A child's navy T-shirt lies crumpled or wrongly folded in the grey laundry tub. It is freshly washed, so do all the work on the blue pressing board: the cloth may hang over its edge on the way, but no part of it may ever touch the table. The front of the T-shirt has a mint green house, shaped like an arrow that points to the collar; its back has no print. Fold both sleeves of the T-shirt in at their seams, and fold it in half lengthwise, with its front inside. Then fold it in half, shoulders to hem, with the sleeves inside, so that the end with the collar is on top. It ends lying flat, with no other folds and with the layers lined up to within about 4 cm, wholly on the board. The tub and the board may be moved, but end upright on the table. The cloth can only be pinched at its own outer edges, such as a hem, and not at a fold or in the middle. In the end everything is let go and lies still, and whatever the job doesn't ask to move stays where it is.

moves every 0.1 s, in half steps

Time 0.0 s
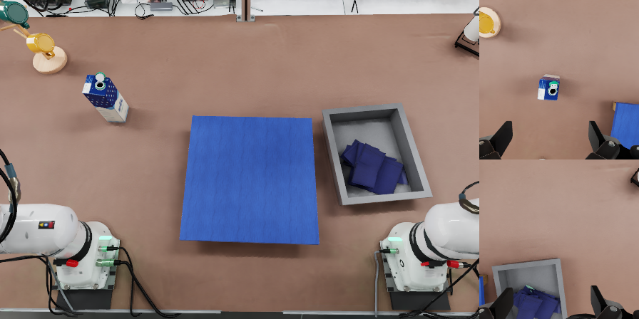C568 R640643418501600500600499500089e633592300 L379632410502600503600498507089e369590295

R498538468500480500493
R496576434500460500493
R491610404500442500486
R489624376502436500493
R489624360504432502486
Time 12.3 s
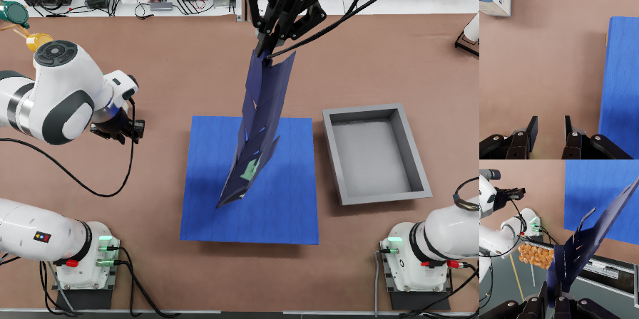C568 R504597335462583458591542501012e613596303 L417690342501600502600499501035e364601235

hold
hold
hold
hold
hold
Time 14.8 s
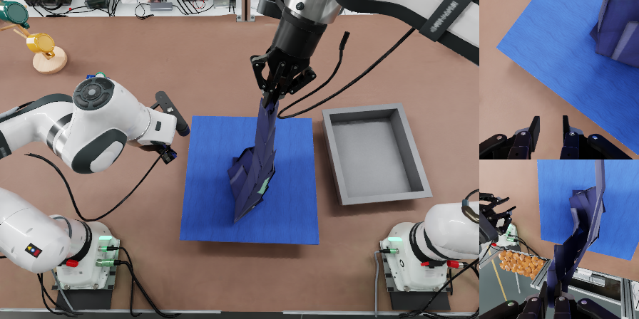C568 R509632333470586459594534503012e616591282 L444695337515598511557501418031e355597245

R586590515518512500490 L556514506520602500505
R586588515518512504490 L558514506520602500500
R584586515518512506490 L558514506522602500500
R586584515518512506490 L562514506522604500500
R586582513520512508490 L564512508522604500500
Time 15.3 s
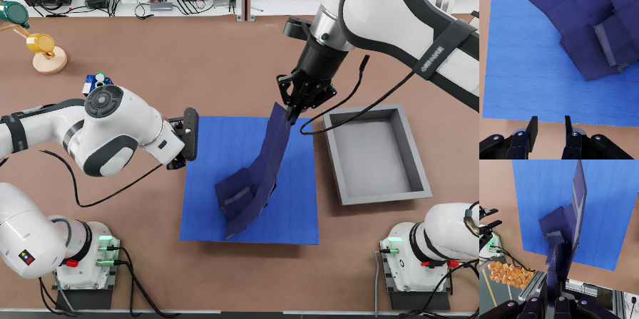C568 R524648334472589465595531503012e616591264 L458698336526596510492513401036e355593258

R584580511520512508490 L566510508522604500500
R584578509520510508490e507530384 L570508509522602500500
R584578507520510508490 L572508509522602500500
R584576505520510510490 L574508507520602498500
R584576505520510510490 L576508507520602498500
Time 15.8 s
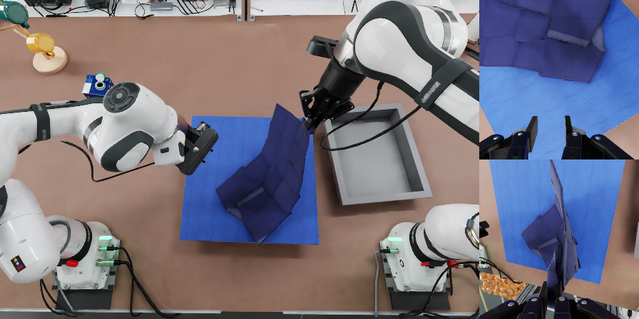C568 R537662335471591471595531503012e617594252 L471700335532595503436524427036e359590271

R564554506516510510490 L556504508514574498500
R544532506514508510490 L536500508508544498500
R524514506512506510490 L518496506504522498500
R512504508512506510490 L508492504502512498500
R508502508510506510490 L502490504502508498500
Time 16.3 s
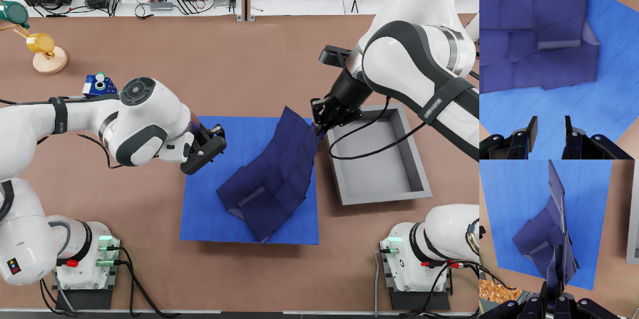C568 R542667335470592474595531502012e617596246 L477702336532595500421527445036e365589277

R508502508510506510490 L500490504500508498500
R512504506508504506490 L500490502500506498500
R512504502506504504490 L498492500
R508502500 L498496498
L496498496
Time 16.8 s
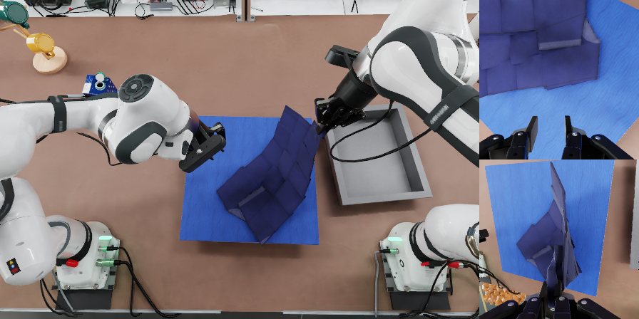C568 R544667335466592478594535501012e617598242 L477701337533594500420528447036e365589277

L496498494
L496498496
R498498504 L496498496
R496500504 L496496498
R498500504 L498496498
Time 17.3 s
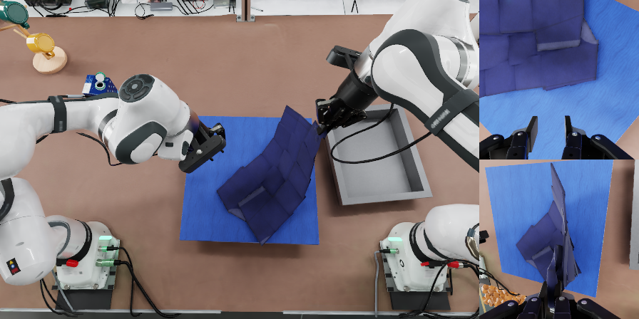C568 R544667335466592479594535501012e617598240 L477701336533594499420528447036e365589277

R496500504 L498496500
R496500504
R496500502
R496500502
R494500500
R494498500
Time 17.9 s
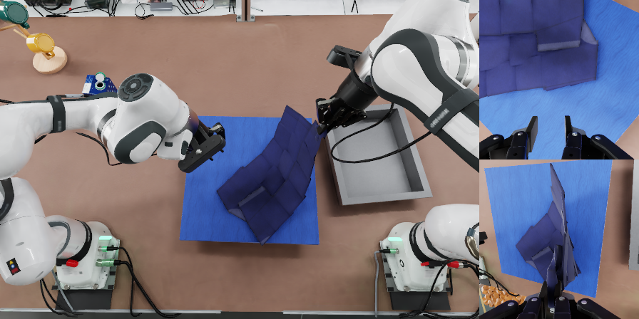C568 R544667335466592479594534500012e617598241 L477700336533594499420528447036e364589277

R496498500
R496498502
hold
hold
hold
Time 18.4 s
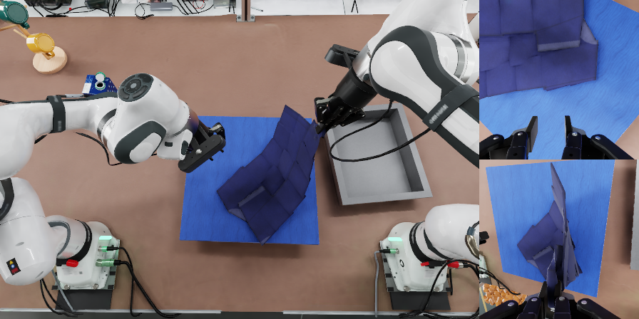C568 R543667336466592478594535501012e617598242 L477700336533594499420528447036e364589277

hold
R504500498
R504500496
R504500496
R504500496 L502534464500500504500
R504500496 L503564430500502510500
R504500498 L509592398502504514500
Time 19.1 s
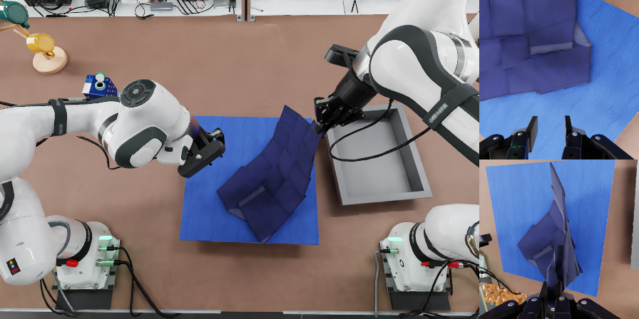C568 R543667336466591478594535501012e617598242 L476704331531595498418525448036e365589276

R504500498 L517608384504502516500
L523614384504502516500
L523618392506502516500
L525610424506502514500
L528602450506502510500
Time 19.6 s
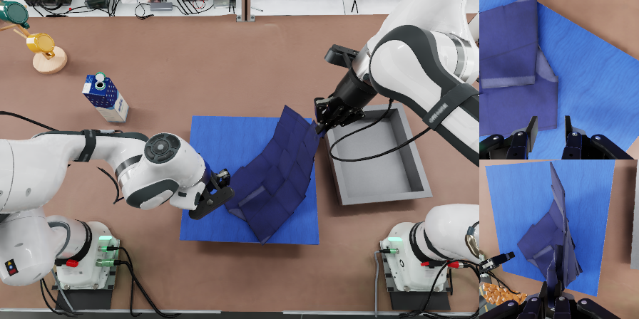C568 R543667336466591478594535501012e617598242 L477722310521598498415517450036e374589277

L528588478504502504500
L528580494
L526556500
L524534500
L522518498
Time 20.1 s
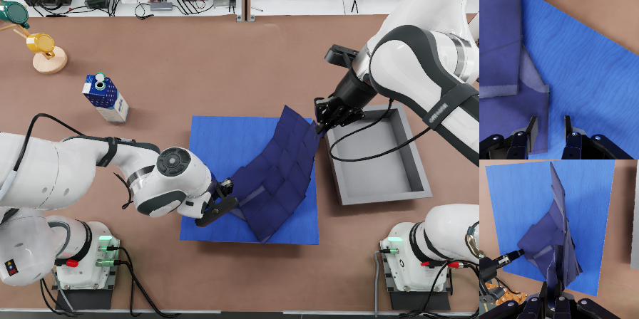C568 R543667336466591478594535501012e617598242 L478733309520598498415516450036e384590282

L522508498
L520506498
L520506498
L518508498502502500484
L514510496502500500484
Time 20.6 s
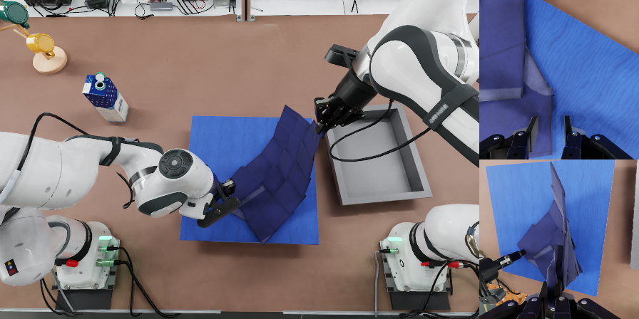C568 R543667336466592478594535501012e617598242 L480733309520598499415517451027e385591282

L508508498500500500466
L500506498500500502480
L494508498500500502482
L490510498498500504488
L490506498498500502488
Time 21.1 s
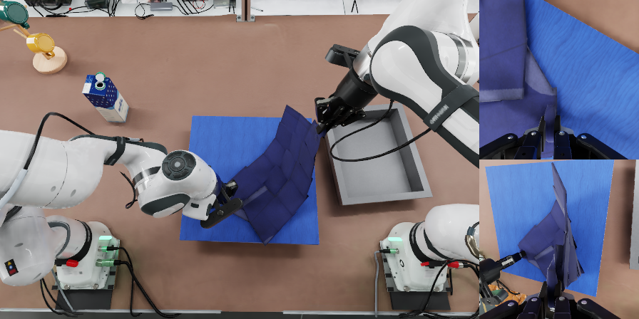C568 R544667336466592478594535501012e617598242 L482733309521598500415518451013e386591283

L490506498498500502488
L490506498
L490506498
L490506498
L490506498
L490506498
L490506500
L490506500
L490506500
L490506500
L490506500
L490506500
R504498510502500504490 L476460508498490506490
R512496520504500510490 L462416518498478510490
R518496528506500514490 L450372528500468512490
R520498534508502518490 L450330540504464510490
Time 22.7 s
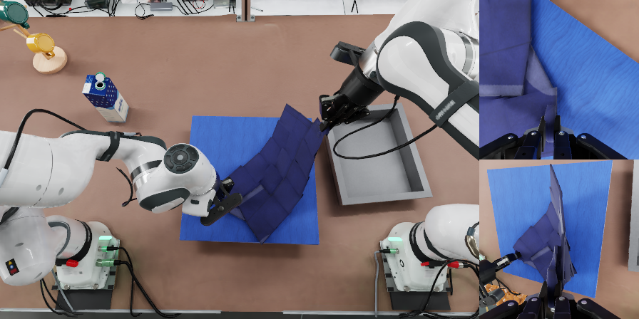C568 R547666338464591479593537501012e617598242 L477728309514599497419510442012e381590280

R514502534510502520490 L452304546508464508490
R506506532510502524490 L450298546510464508490
R492516526510502524490 L448302546510464508490
R484526522508502524490 L450310544510462508490
R468542514508502522490 L450316544508462508490
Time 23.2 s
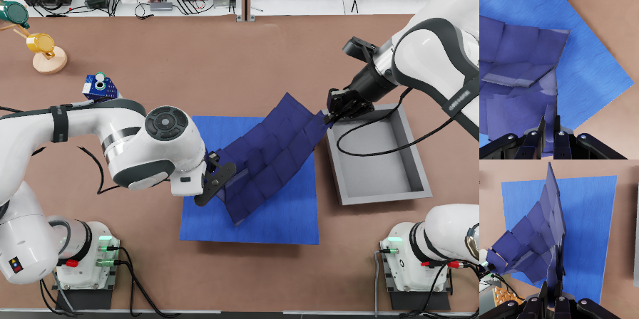C568 R549668343455588484589546502012e618598241 L469700315506600500432504427012e362589269

R456556508508502522490 L452320544508462508490
R438574500508504522490 L452320544508462508490
R424590493508502522490 L452320546508462510490
R412598489508502520490 L452318544508464510490
R406600487506502520490 L452318544508464510490
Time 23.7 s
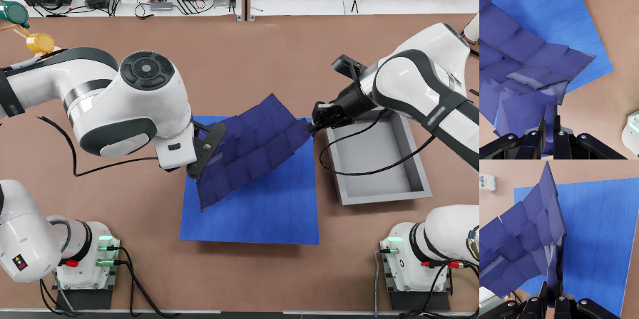C568 R539681343444582491582557504012e618598240 L460670322496600501452499412012e357591264

R392586487504500520490 L452318544508464510490
R382572489502500522490 L452318542508462510490
R366548489500500522490 L452318542508462510490
R354530489500500522490 L456320542506462510490
R338504487498498522490 L460324544506462510490
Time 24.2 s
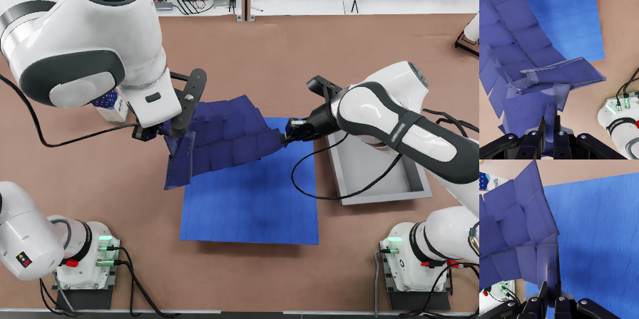C568 R522692341436577497577564506012e617596246 L450641328488599501474498403012e359590265

R324482487498498524490e489464628 L462326546504464512490
R314466487498498524490 L464328546504464512490
R310458487496498526490 L464328544504464512490
R310458485494500526490 L466326544504464512490
R310458485494502526490 L466326542504464512490
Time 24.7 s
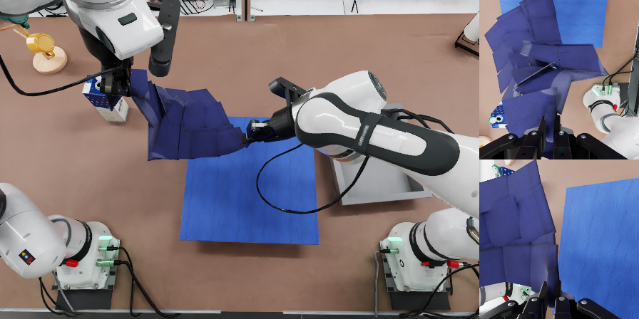C568 R494685338429570502570570512012e615592260 L441614334479598497497496400012e369589274

R356472489490502522514 L480368532504474506490
R402484495486502516506 L496412522504484502490
R444496500486500512524 L502450514506492500490
R466500504488500508515 L500468504506496500490
R514488502492500506519 L486468500506496500490
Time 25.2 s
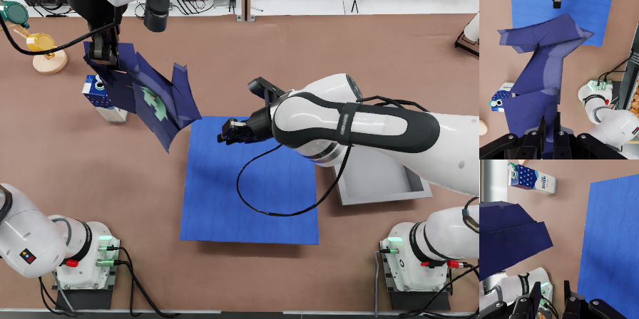C568 R482682337425566501566575510033e613591272 L440603338476597494506495400012e378590284

R558474502494500506507 L472464500508496500490
R598460503502492506506 L460462504506494500490
R632450507512488506500 L454464508506492500490
R624442509532472508506 L450466510504492500490
R602440509546458512500 L446466512504492502490
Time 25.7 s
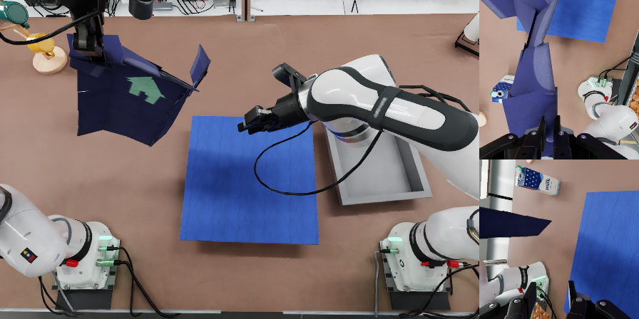C568 R496677342423564497562576517041e616592261 L436600339475597494510497401012e378590284

R568448511554446514506 L446468510504494502490
R544460518556438514500 L448468510504494502490
R530470526556436512506 L450470510
R524474532556434512500 L452472510504496500490
R514470538556432512505 L454478510
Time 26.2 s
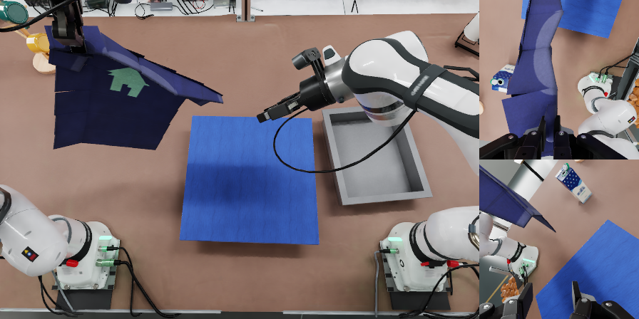C568 R508668347420560493542563565050e619592255 L428597341474596493517498402012e378590285

R504468544554430512500 L456486508502500500490
R492466548552430514500 L460498504
R484462550552430514500 L462508502502502500490
R474460552552428514500 L466524498
R470456552552428514500 L470536496
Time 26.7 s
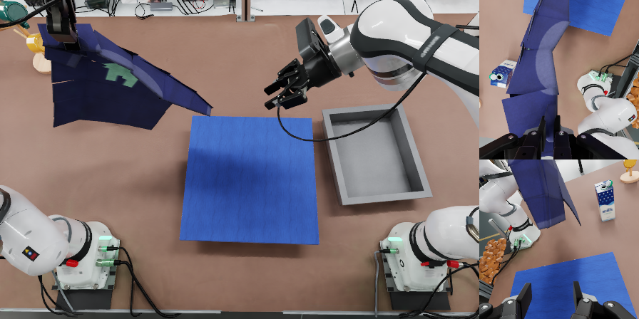C568 R510660356423561483500527596052e619590266 L425598344473596491521497402012e377590285

R466454552552428514500 L474548494504506498490
R464452552552428516500 L476554490504506498490
R470468540532448512500 L476540488504506496490
R478484526514468508500 L478524486504506496490
R486498514502484504500 L480510486504506494490
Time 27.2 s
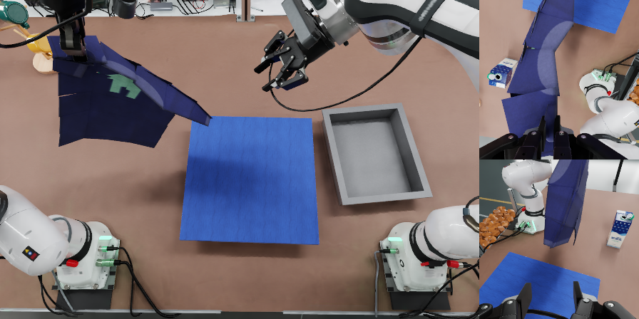C568 R506652363426563476468499595052e619590279 L424606344470595492521498402012e373589280

R492506506496490502500 L482502488504506492490
R494508500496492500500 L484498492504506492490
R494508500496494500500 L486498492504506492490
R494506502496496502500 L486498492502506494490
R494504504 L490498490500504494490
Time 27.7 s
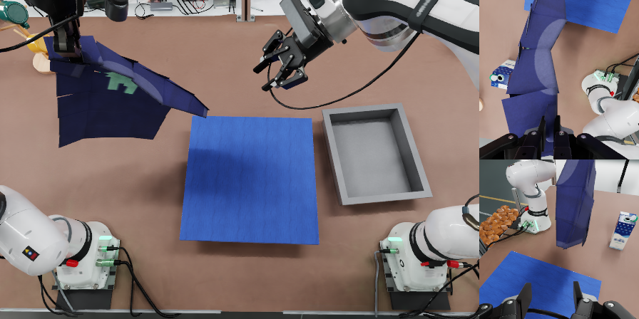C568 R505652363427562474465499594052e619590281 L422605344472596494519500402012e371589277

R494504502 L496500492
R496502500 L502502496
L506502500
L508502502
R500498498 L506500502
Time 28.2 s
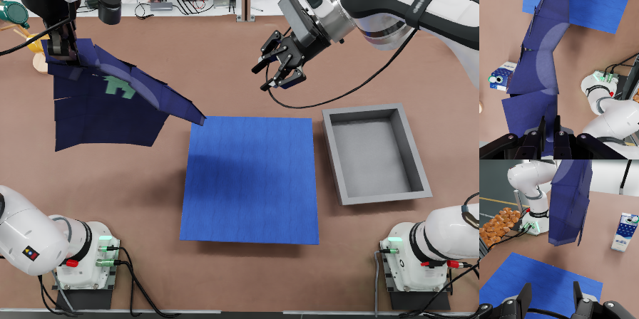C568 R505653364426561472465500593052e619590284 L421606342474596494518499402012e369589275

R502498498 L506498504
L504498504
R504498500 L504498504
R504498500 L504498504
L504498504
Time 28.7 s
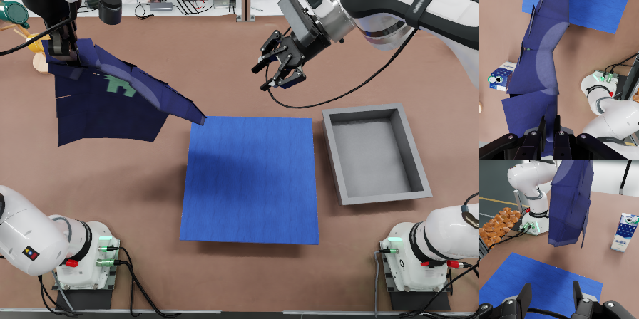C568 R504653364426561472465500593052e619590284 L421606343474596494518499402012e369589275

L504498502
L504496502
L504494502
L502494500
L502496498
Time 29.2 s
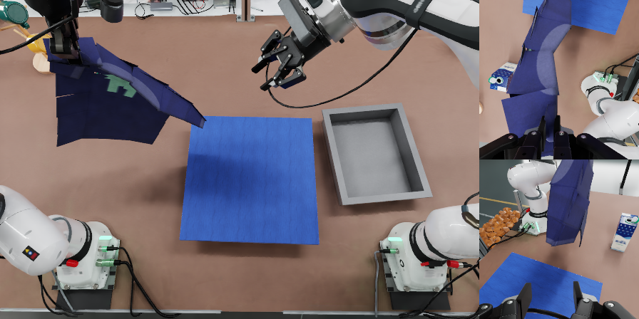C568 R505653364426561472465500594052e619590284 L422606343474596494518499402012e369589276

hold
hold
L498500496
R502504498 L498500496
R502504498 L498500496
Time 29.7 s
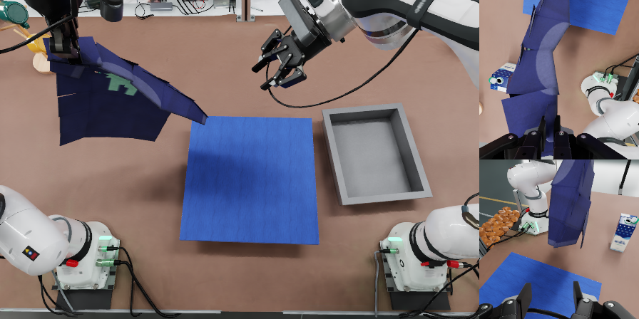C568 R505652364426562473465499594052e619590283 L422605343474596494518499402012e369589276

R502504498
hold
hold
hold
hold
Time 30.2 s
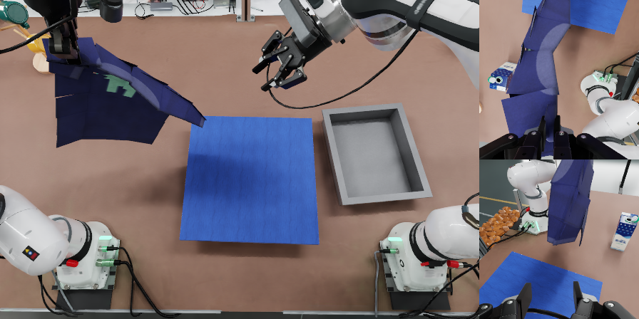C568 R505653363426562473465500594052e619590283 L422605343474596494518498402012e369589276

hold
hold
hold
hold
hold
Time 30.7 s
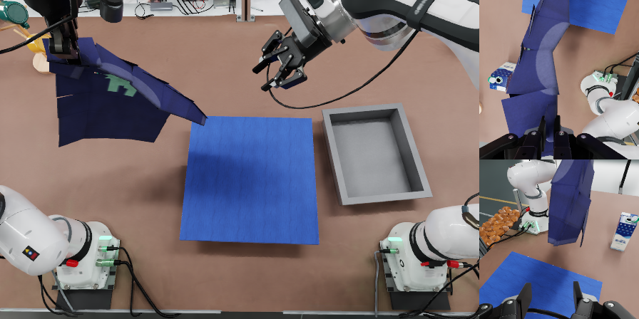C568 R505653363426562473465499594052e619590283 L422605343474596494518498402012e370589276

hold
hold
hold
hold
hold
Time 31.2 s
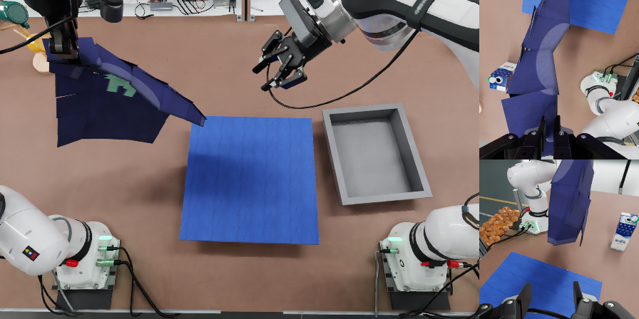C568 R505653363426562473465499594052e619590283 L422605343474596494518498402012e370589276

hold
hold
hold
hold
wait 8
R474506484510524498500
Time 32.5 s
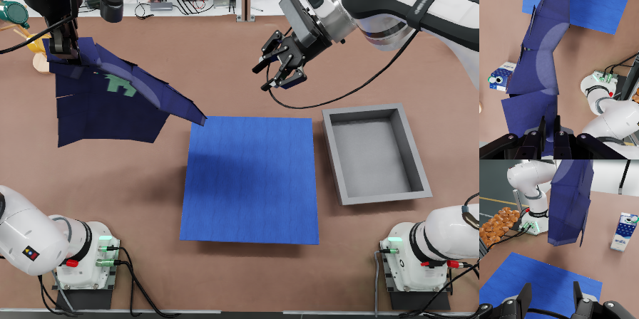C568 R505652364426561473466500594052e619590281 L422605343474596494518498402012e370589276

R448512468520546496500
R428520451530566492500
R425526429536576488500
R433522422538580488500
R439518428540582490500
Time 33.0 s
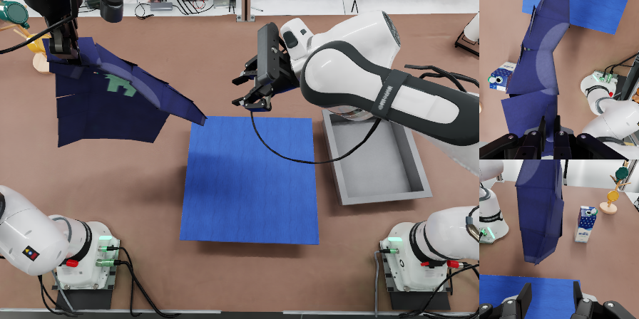C568 R489657355426565515507485599052e615592262 L422605343474596494518498402012e370589276

R444510440538576492500
R462506466530554494500
R460500478528552494500
R476494502522538494500
R462484494528546494500
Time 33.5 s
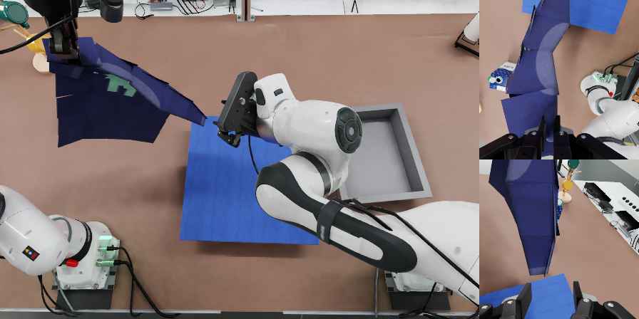C568 R481662347440563549541472587052e604603240 L422605343474596494518498402012e370589276

R462480490526536494500
R444478470530544494500
R452478472528536494500
R438482470534548492500
R426486471540558490500
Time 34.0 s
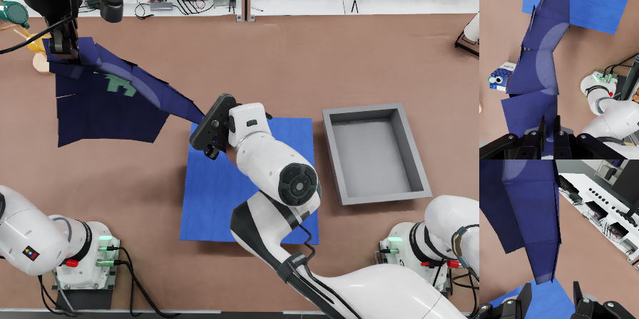C568 R475665343458560568561464570052e589627222 L422605343474596494518498402012e370589276

R428490491536548492500
R432492513534534494500
R446494534526516496500
R460488542516506498500e454532530
R468472520508498500500
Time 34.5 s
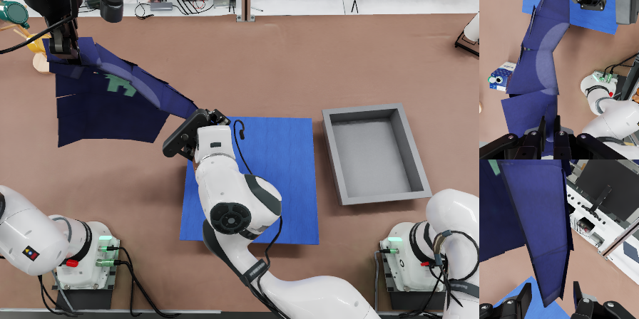C568 R469673350477551583572452550052e574653220 L422605343474596494518498402012e370589276

R468458492504494502500
R468450472504492504500
R466450462504490502500
R470452462504490502500
R472452464504490502500
